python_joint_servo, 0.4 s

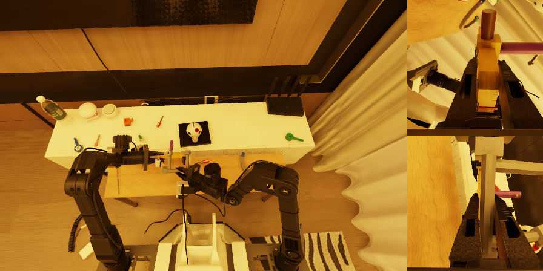R joints 65 105 -42 -62 -12 -71, 272 85 196, 51 80 -32, 69 -16 70, 13. L joints -1 96 -52 -7 -65 -67, 357 172 134, 17 -92 -36, 69 -15 71, 18. Camera 34 -14 982, 45 0 -89, -1 -100 0
right.servo_j([1.128, 1.837, -0.729, -1.078, -0.217, -1.235])
right.gripper.move(0.013)
left.servo_j([-0.017, 1.669, -0.912, -0.121, -1.133, -1.176])
left.gripper.move(0.018)

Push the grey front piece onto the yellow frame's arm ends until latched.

right.servo_j([1.118, 1.851, -0.741, -1.085, -0.213, -1.233])
right.gripper.move(0.000)
left.servo_j([-0.018, 1.668, -0.910, -0.123, -1.139, -1.173])
left.gripper.move(0.000)
